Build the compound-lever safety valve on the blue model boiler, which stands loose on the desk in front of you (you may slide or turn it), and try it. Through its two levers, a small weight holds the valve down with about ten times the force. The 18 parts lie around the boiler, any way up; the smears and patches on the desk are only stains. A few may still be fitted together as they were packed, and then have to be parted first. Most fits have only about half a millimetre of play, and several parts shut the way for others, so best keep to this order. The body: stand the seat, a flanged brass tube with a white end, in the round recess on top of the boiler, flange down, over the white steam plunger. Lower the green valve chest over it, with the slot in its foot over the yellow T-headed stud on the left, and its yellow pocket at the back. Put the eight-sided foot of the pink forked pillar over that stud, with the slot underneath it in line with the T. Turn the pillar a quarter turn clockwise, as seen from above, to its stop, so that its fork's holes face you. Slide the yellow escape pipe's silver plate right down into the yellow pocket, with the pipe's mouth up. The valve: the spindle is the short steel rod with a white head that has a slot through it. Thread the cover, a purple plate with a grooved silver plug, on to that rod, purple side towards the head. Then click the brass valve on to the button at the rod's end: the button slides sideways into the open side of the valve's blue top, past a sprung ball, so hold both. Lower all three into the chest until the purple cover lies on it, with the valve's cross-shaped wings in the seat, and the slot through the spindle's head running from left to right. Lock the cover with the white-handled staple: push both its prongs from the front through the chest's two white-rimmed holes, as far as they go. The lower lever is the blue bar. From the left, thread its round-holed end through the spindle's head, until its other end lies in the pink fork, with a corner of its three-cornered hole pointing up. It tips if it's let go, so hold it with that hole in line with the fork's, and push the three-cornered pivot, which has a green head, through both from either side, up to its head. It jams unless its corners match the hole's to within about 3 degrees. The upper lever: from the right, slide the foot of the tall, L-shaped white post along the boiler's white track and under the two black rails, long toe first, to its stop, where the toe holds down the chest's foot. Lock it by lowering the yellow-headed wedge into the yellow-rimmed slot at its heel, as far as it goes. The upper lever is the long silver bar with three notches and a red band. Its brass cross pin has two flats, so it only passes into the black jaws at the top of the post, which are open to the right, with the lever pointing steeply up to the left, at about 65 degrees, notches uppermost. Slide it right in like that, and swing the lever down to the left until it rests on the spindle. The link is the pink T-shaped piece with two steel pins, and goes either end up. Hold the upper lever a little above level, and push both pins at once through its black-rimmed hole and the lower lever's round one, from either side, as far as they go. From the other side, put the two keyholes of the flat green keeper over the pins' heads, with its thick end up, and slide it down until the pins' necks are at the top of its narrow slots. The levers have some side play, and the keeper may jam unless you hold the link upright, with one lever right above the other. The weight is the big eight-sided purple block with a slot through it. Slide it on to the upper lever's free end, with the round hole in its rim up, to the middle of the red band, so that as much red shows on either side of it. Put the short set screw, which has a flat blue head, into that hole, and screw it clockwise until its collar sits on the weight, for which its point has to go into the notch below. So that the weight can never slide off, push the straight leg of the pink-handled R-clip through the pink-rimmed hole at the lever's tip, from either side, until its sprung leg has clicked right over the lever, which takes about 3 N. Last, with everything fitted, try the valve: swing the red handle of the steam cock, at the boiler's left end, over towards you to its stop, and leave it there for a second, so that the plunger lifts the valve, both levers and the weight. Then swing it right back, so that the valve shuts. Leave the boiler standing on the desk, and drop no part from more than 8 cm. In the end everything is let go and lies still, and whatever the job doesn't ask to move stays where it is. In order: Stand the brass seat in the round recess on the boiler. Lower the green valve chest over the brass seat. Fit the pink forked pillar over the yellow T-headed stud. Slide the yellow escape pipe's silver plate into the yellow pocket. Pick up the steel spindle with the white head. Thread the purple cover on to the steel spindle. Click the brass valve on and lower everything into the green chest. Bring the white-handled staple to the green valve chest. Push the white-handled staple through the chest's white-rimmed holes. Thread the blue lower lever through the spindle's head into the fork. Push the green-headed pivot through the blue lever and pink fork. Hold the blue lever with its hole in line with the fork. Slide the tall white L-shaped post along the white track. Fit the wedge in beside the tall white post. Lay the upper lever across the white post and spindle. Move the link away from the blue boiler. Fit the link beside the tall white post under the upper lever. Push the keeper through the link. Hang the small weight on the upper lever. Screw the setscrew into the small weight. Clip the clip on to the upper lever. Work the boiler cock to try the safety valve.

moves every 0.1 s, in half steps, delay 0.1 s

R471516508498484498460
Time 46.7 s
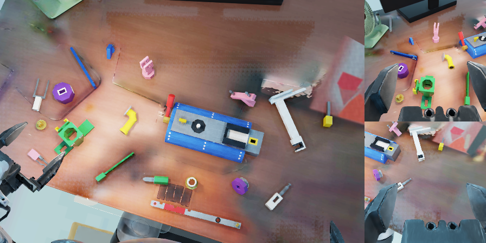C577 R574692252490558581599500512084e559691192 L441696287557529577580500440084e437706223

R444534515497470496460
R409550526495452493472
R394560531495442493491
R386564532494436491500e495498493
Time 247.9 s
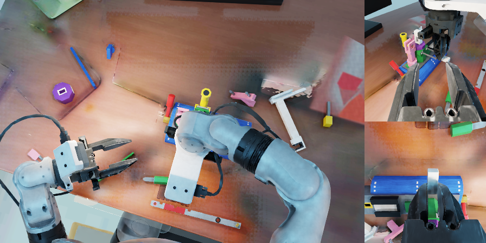C577 R505722283496600493404498527011e543663263 L480701282593515532533495406032e447711228

hold
hold
hold
hold
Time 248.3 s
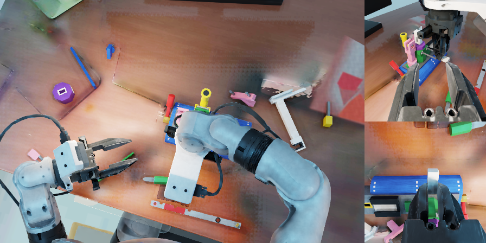C577 R505722283495600493404498528011e543663263 L480701282593515532533495406032e447711228

hold
R500502498
R497502496
hold
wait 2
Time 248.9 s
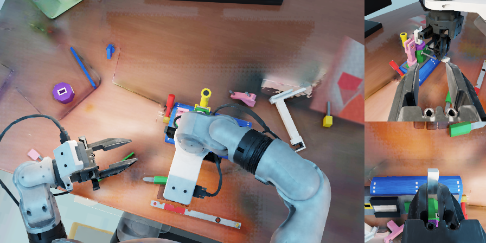C577 R505722283495600493404498528011e543663263 L480701282593515532533495406032e447711228

hold
R500500500
R502500502498498500490
hold
R504498501
R502500502
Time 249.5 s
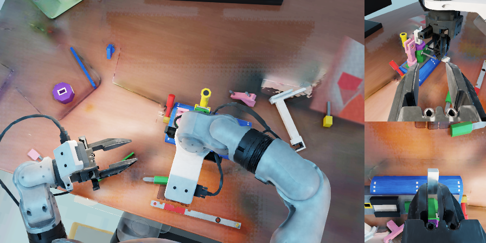C577 R505722283496600493404498527011e543663263 L480701282593515532533495406032e447711228

R502504502
R502504502
R501506504
R500500500
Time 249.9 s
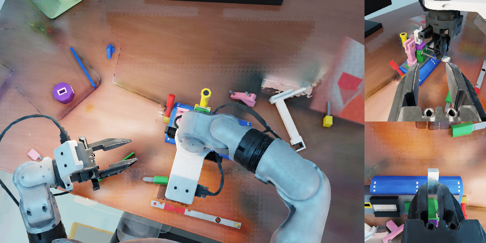C577 R505722283496600492403498526011e543663263 L480701282593515532533495406032e447711228

R500500500500500500490
hold
hold
R500500498500502500490
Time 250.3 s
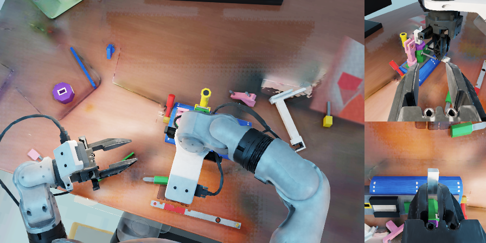C577 R505722283496600492404498526011e543663263 L480701282593515532533495406032e447711228

R497500496500506500490
hold
hold
hold
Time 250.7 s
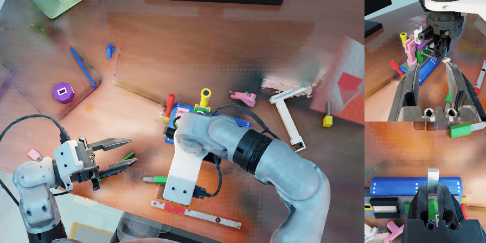C577 R504722283496600493404498528011e543663263 L480701282593515532533495406032e447711228

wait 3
R500500502
R501498504
R501498504
R500496502
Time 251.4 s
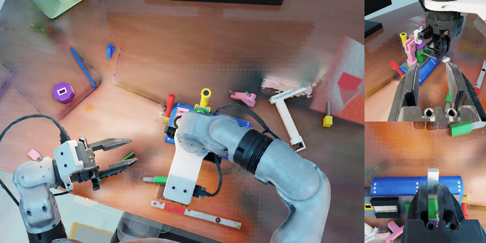C577 R505722283496600493404498529011e543663263 L480701282593515532533495406032e447711228

R502498502
hold
R502502502
R502504502
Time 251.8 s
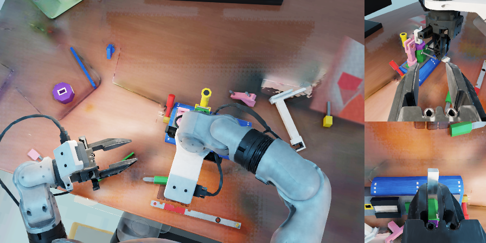C577 R505722283495600492404497529011e543663263 L480701282593515532533495406032e447711228

R500504502
R500506502
R499506504
R497504505
R500500500
R500500500
hold
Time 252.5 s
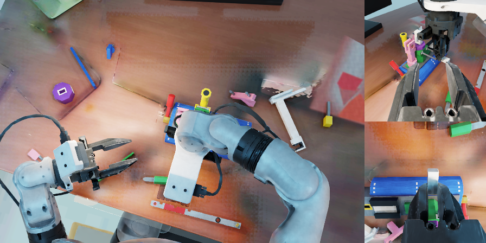C577 R505722283495600492404498528011e543663263 L480701282593515532533495406032e447711228

hold
hold
hold
R498500498
R495500497502498500490
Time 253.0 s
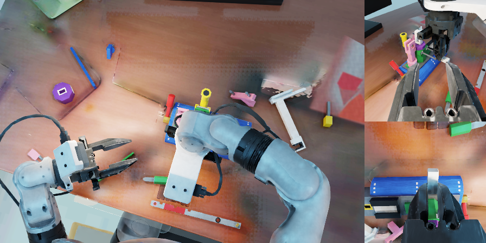C577 R505722283495600492404498529011e543663263 L480701282593515532533495406032e447711228

R497500496
hold
hold
hold
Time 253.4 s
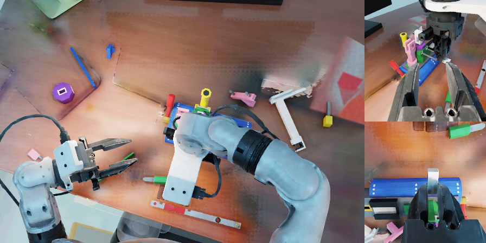C577 R504722282495600492404498528011e543663263 L480701282593515532533495406032e447711228

hold
R501498504
R501498506
R503498506
R502496502
R502496500
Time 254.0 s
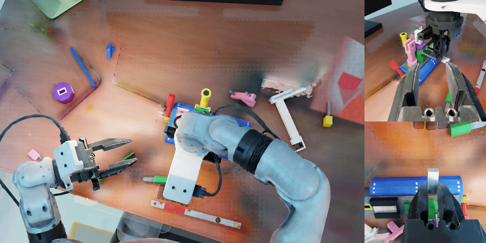C577 R505722283495600493404498529011e543663263 L480701282593515532533495406032e447711228

R502496502
R502498502
R504500501
R502502502
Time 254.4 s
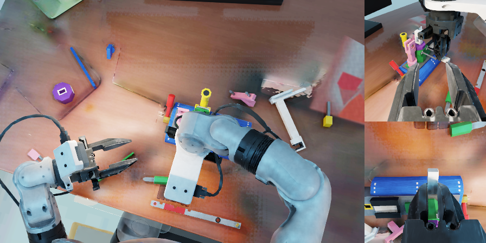C577 R505722283495600493404497528011e543663263 L480701282593515532533495406032e447711228

R500504502
R498506502
R498506500
R496506503
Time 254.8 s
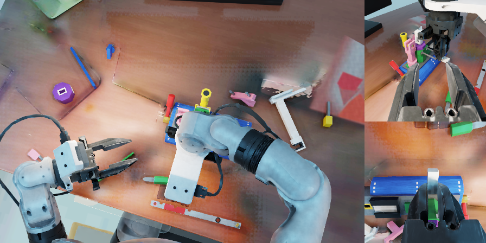C577 R505722283495600493404497528011e543663263 L480701282593515532533495406032e447711228

R500500500
hold
hold
hold
